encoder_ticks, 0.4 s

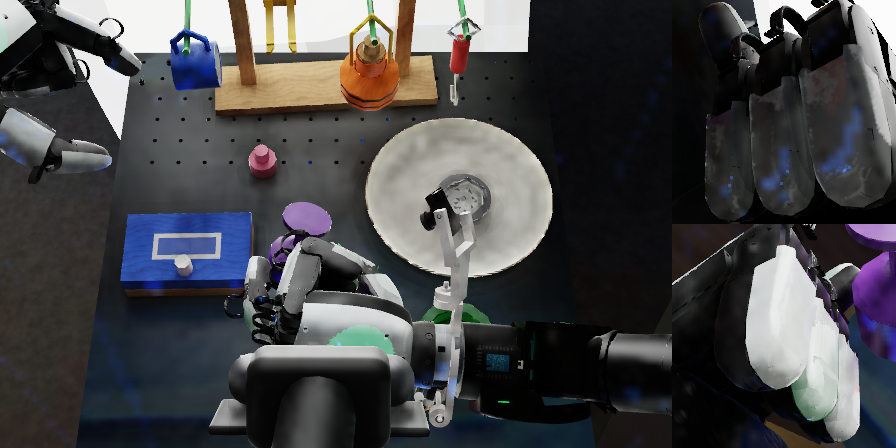R joints -37 -60 37 -41 41 -119, 338 40 183, 72 45 -52, 31 -89 -35, 43, tips 21 102 77, 25 36 85, 22 75 6, 41 72 -3, 58 70 -12. L joints 27 -36 72 40 -41 -24, 462 201 234, -15 -94 -31, 92 -25 29, 66, tips 25 -117 80, 28 -28 89, 13 -78 8, 31 -76 -3, 47 -74 -13. Camera 3 0 859, 48 1 -87, 0 -100 -1
1625,1368,2466,1577,2509,697,43,21,102,77,25,36,85,22,75,6,41,72,-3,58,70,-12,2355,1638,2872,2502,1586,1780,66,25,-117,80,28,-28,89,13,-78,8,31,-76,-3,47,-74,-13

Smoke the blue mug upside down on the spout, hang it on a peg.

1588,1406,2444,1494,2460,577,29,21,102,77,25,36,85,22,75,6,41,72,-3,58,70,-12,2401,1486,3072,2555,1631,1548,72,25,-116,80,28,-28,88,13,-78,8,31,-76,-3,47,-74,-14
